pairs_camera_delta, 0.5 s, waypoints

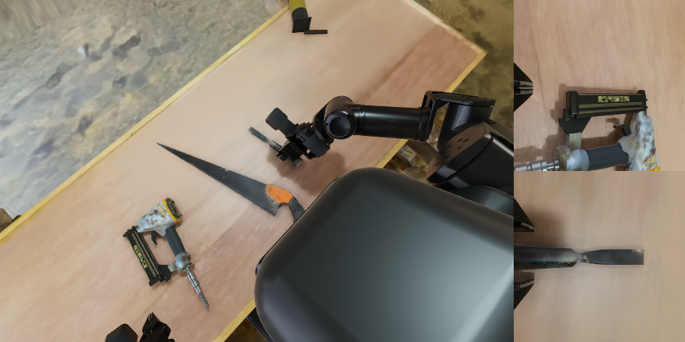R 94 -72 930, -26 7 96, 62 -75 22, 46. L -272 392 706, -34 -21 92, 81 -55 17, 0. Camera 904, 0 -29 -96

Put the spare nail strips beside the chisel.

R: position x=+96 y=-51 z=-25 rotation rx=-1.2 ry=+1.0 rz=-18.7 grip=-1 | L: position x=+0 y=+0 z=+0 rotation rx=+0.0 ry=+0.1 rz=-0.1
